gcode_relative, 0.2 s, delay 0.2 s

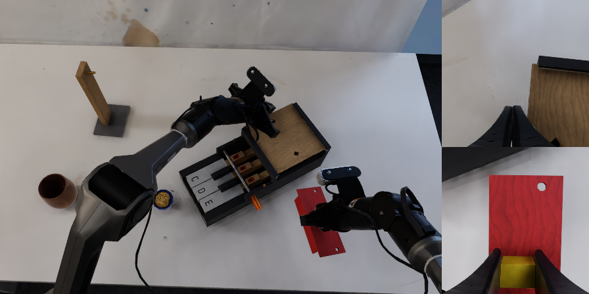R 227 -200 114, 24 28 -93, 23 -95 -23, 26. L 492 -96 126, 47 -61 -63, -80 -60 -1, 0. Camera -7 6 875, 46 2 -89, 3 -100 0

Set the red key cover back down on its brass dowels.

T1 G91 G1 X-6.4 Y21.5 Z9.6 A-2.5 B-0.8 C3.7 S0.0
